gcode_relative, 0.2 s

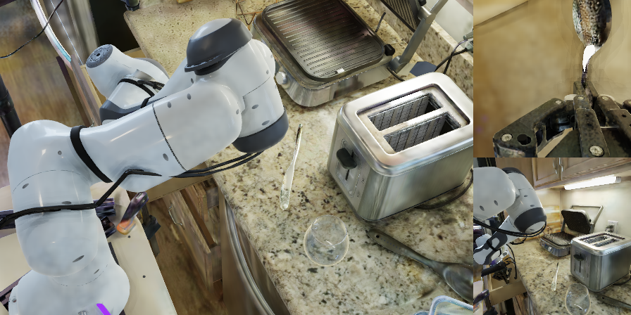R 257 379 -139, 26 -10 -96, -90 33 -28, 6. Camera 47 -547 1052, 25 55 -80, 91 -42 0

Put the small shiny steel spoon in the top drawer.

G91 G1 X0.0 Y0.0 Z0.0 A-0.2 B-0.1 C0.0 S0.3
